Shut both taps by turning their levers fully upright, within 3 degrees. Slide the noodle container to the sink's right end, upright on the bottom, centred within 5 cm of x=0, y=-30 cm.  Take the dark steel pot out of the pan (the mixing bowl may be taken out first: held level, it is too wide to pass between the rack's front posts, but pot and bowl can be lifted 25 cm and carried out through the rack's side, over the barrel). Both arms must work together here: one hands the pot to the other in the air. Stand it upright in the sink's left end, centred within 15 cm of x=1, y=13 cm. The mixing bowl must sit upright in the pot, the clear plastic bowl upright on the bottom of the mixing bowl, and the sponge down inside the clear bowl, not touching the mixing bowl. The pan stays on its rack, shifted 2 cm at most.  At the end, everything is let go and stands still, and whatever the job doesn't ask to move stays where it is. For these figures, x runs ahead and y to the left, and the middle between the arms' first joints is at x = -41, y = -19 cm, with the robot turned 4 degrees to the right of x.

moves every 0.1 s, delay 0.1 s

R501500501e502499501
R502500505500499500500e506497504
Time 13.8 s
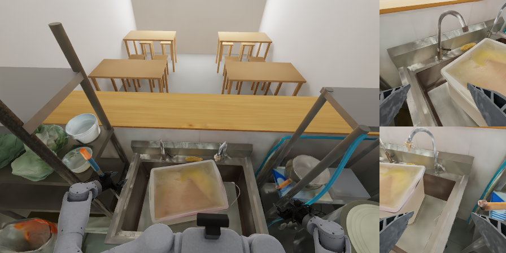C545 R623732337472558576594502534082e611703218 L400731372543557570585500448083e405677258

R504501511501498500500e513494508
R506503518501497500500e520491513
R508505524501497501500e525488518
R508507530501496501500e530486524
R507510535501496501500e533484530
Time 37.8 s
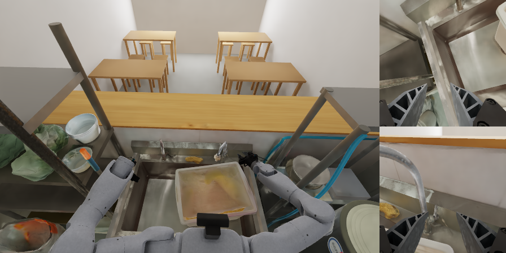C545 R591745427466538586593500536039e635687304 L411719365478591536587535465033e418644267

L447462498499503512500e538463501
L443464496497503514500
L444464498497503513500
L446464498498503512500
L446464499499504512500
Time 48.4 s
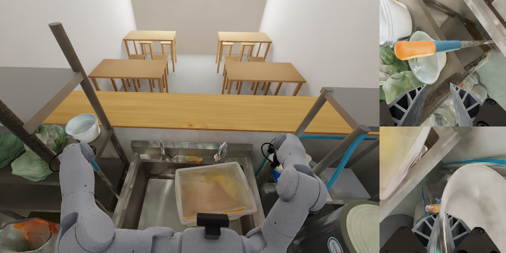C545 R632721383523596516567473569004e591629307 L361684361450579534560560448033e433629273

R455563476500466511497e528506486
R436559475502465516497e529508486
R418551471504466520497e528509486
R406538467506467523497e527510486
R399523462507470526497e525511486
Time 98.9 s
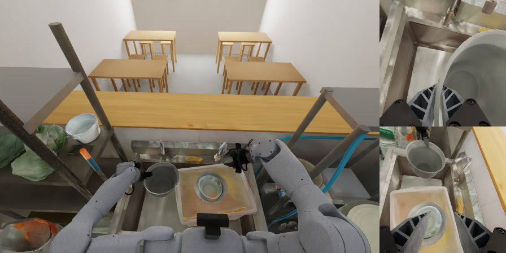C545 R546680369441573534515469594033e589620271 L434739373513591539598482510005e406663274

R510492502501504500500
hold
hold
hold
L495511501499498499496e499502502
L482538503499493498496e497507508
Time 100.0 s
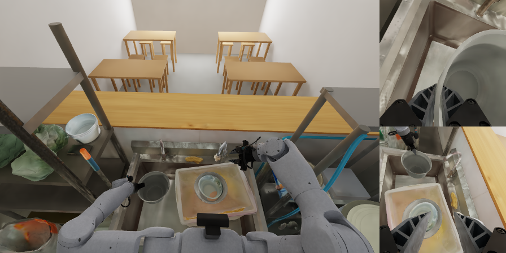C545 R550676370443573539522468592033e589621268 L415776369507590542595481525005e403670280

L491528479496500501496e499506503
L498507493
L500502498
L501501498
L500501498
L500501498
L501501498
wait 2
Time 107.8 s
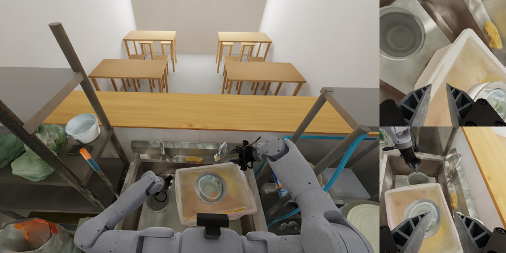C545 R550676370444573539522468592033e589621268 L473760367527591530568460561021e403701289

L558489487501517496500e515526529
L553488487501517497500e516520531
L545488488503516499500e515513529
L535490489503514500500e513508525
L526492491502511501500e511505520
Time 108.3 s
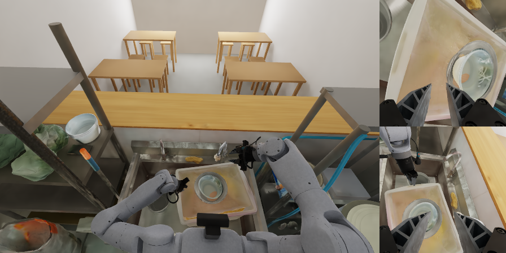C545 R550676370444573539522468592033e589621268 L497756362538590523580455541021e409712302

L516495495501507501500e507503513
L508498497501503500500e503501506
L502500499
hold
hold
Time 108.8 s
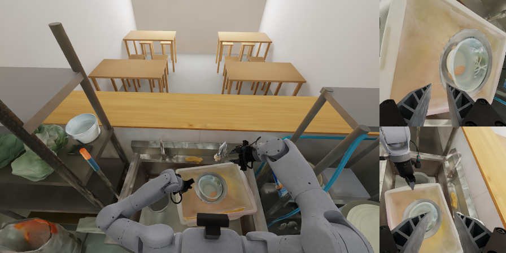C545 R550676370444573539522468592033e589621268 L503754360539589521583455533021e412714307

hold
L504507502e503504502
L512524509500499499500e508512506
L521545514499499498500e515522509
L525560511e520527510
L524560504e520526508
L518544498498502500500e514518505
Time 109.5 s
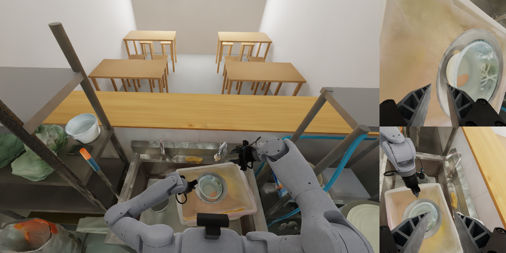C545 R550676370444573539522468592033e589621268 L510772367540588523582454534021e416720310

L508520496e507508502
L502505499
hold
hold
hold
L500500500500500500480
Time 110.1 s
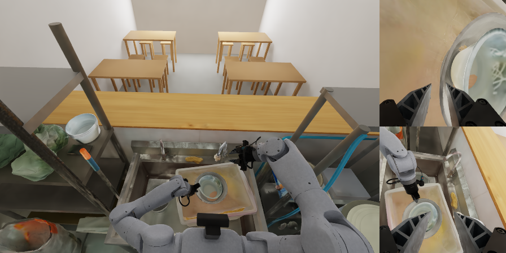C545 R550676370444573539522468592033e589621268 L513780366541589521583454533021e420724311

L500500500500500500480
L500500500500500500492
hold
hold
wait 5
L498490500
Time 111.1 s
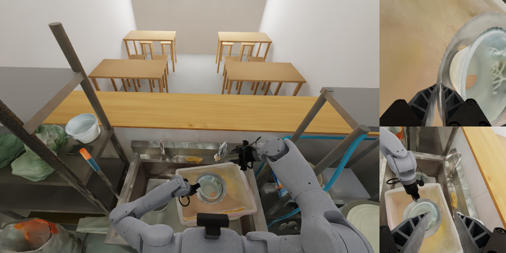C545 R550676370444573539522468592033e589621268 L513780366541589521582454533005e419724311

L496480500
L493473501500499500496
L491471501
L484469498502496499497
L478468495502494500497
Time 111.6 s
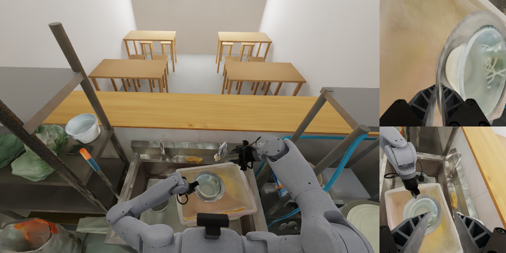C545 R550676370444573539522468592033e589621268 L509771365540589520582455536005e417720311

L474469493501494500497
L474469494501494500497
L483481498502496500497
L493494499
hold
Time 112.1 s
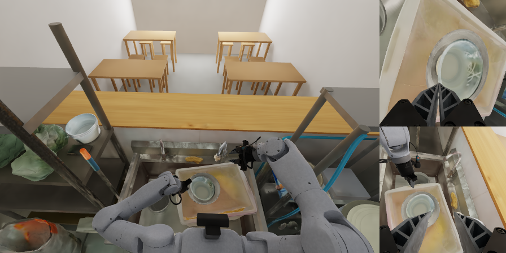C545 R550676370444573539522468592033e589621268 L499758362538589525578454542000e409711304

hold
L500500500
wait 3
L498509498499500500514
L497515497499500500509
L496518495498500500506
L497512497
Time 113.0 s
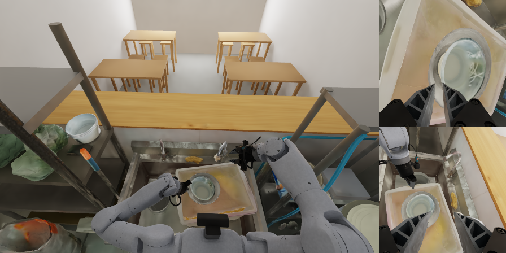C545 R550676370444573539522468592033e589621268 L499761361539589525578454542010e408711302

L497510497499499500508
L497510498499499500509
L497510497499500500506
L498509498
L497509498
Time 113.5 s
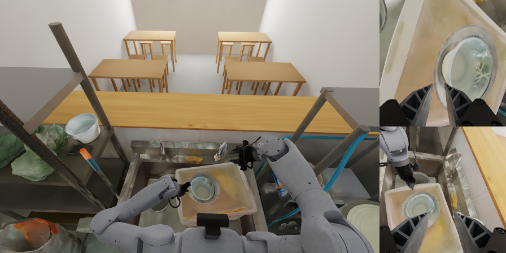C545 R550676370444573539522468592033e589621268 L498766360539589524578454542017e408711300

L498508498
L498508498
L498506498
L498504499
L499502500
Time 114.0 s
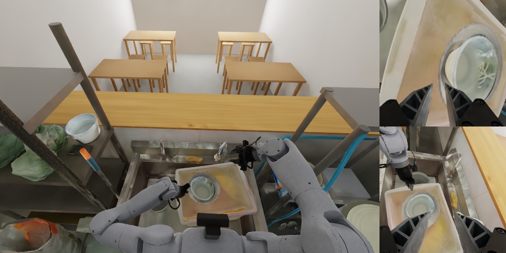C545 R550676370444573539522468592033e589621268 L498768360539589524578454542017e407711299

L499502500
L499502500
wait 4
L505512504499499500500e505508506
L515535509e514521515
L519541508499500500500e517524517
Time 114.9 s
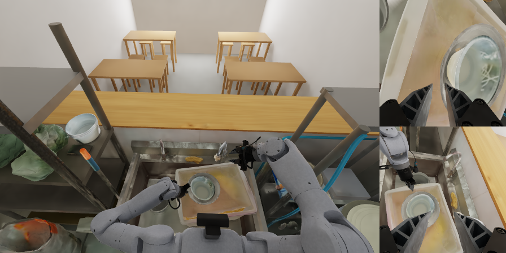C545 R550676370444573539522468592033e589621268 L498773361539589524578454543017e408712300

L512524502e511514510
L504505501
hold
hold
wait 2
L501499500500500500483
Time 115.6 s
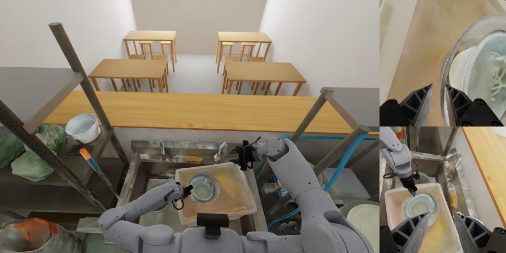C545 R550676370444573539522468592033e589621268 L502781363539589523578455543017e412717304

L501499500500500500483
L500500500499500500494
hold
hold
hold
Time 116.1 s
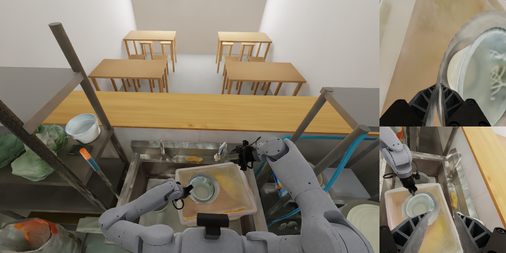C545 R550676370444573539522468592033e589621268 L502781363539589523578455544005e412717304

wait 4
L497490500501500500497
L495481500502500501497
L493474501
L493471500503499499497
L485469498503497499497
L479469494502495500497
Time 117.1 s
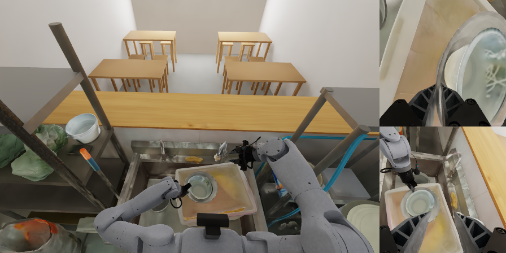C545 R550676370444573539522468592033e589621268 L498772362537590524578455545005e409712302

L475469494502494500497
L475469494502494500497
L485480498502496500497
L496491501
L502497500
